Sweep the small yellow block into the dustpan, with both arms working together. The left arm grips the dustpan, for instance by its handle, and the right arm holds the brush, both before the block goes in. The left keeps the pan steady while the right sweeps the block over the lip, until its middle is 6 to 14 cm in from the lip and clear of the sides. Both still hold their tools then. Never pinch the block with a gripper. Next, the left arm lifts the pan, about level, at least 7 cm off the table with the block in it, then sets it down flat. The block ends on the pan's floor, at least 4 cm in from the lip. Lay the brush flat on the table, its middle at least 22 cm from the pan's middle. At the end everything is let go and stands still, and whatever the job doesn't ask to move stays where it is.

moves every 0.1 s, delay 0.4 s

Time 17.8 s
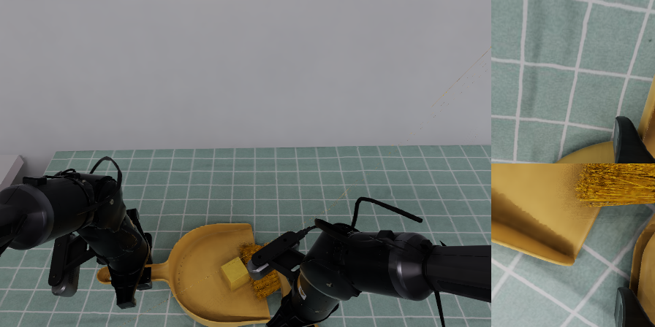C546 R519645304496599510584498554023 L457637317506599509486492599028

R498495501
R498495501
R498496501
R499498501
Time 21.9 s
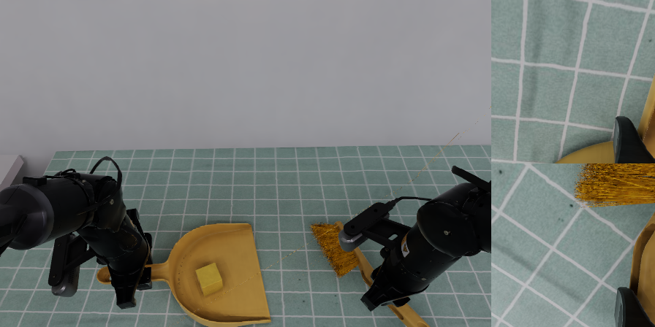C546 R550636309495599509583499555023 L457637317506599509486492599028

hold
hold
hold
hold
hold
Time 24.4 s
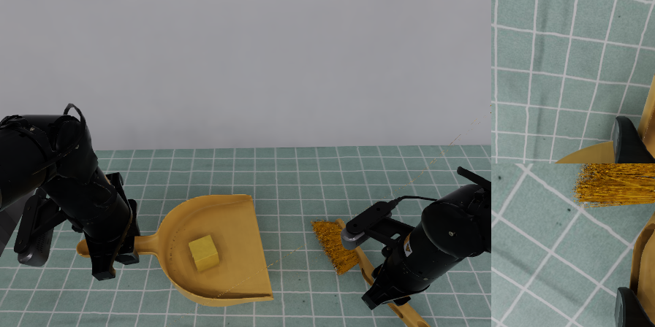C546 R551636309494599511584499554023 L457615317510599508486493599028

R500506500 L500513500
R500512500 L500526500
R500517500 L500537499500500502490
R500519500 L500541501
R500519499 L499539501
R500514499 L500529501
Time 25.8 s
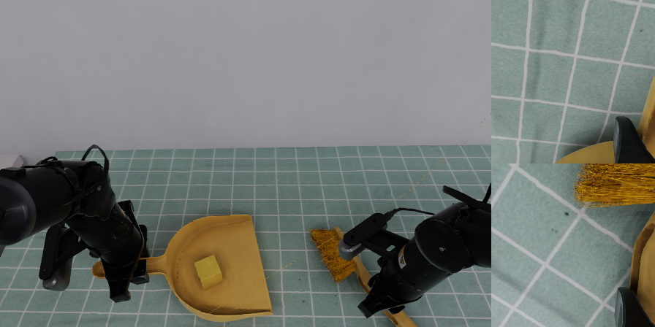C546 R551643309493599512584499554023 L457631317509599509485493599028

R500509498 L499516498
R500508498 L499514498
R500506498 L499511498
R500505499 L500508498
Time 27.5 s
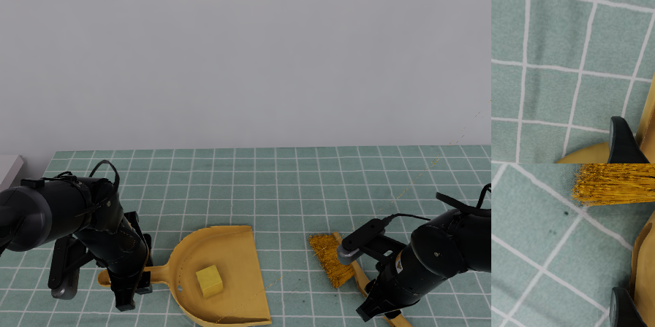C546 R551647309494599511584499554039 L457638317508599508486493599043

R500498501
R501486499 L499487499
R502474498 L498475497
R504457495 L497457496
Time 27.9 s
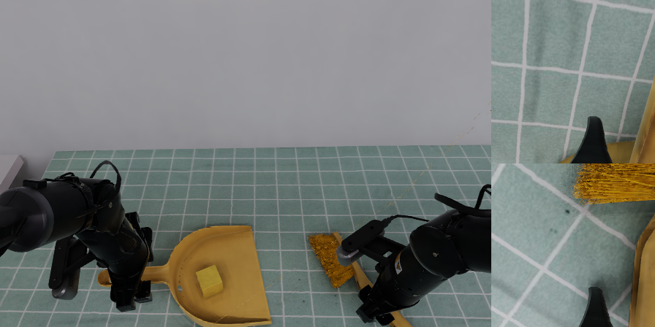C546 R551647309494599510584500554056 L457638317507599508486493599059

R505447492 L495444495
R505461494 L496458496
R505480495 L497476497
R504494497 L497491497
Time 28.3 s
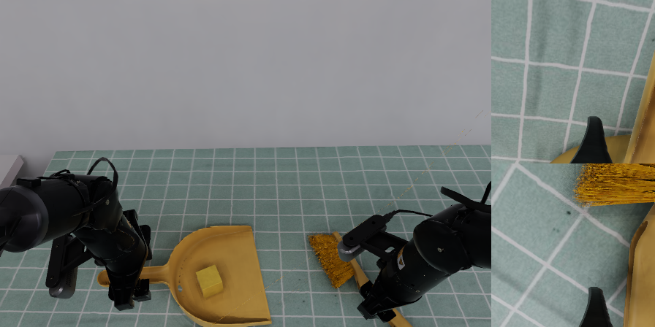C546 R551642309493599511584500554056 L457634316508599509486492599059

R503497499 L497494499
R503498500 L498494500
R502498500 L498494500
R502498500 L498495500
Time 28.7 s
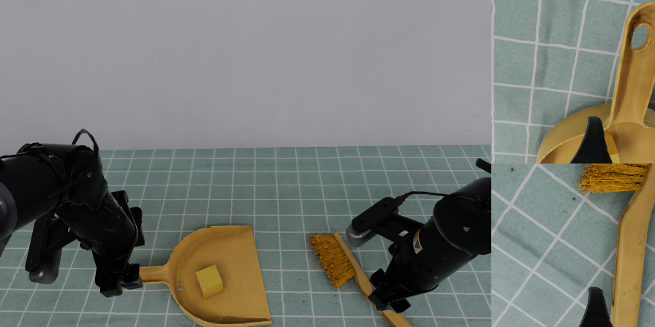C546 R551631307493599510584500555056 L457623316508599509486493599059

R501498500 L499497500
hold
hold
hold
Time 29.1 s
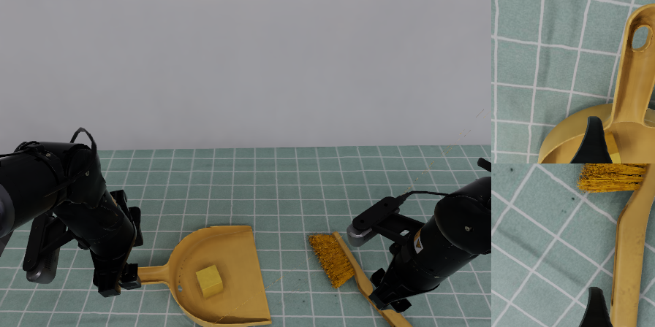C546 R551631307493599510584500555056 L456623315508599508486493599059

hold
hold
hold
hold
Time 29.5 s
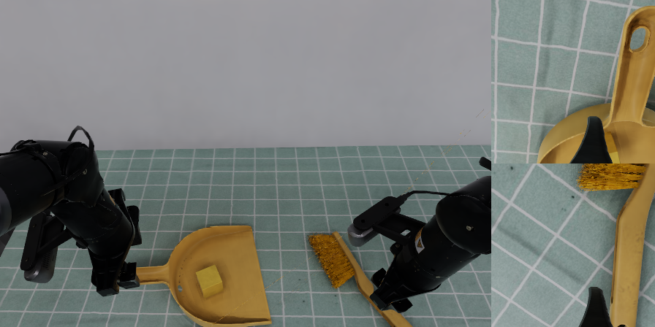C546 R551631307493599510584500554056 L456622315508599509486492599059

hold
hold
hold
hold
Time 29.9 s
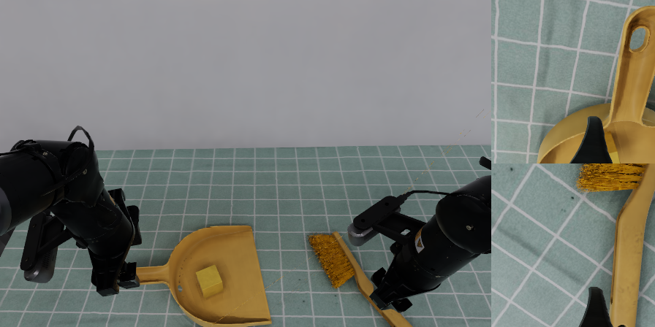C546 R551631307493599510584500554056 L456622315508599509486492599059

hold
hold
hold
hold
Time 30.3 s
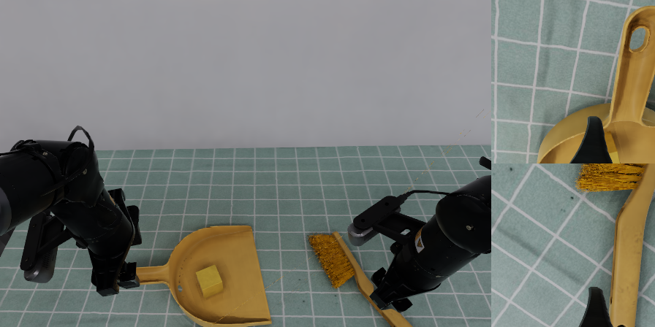C546 R551631307493599510584500554056 L456622315508599509486492599059

done
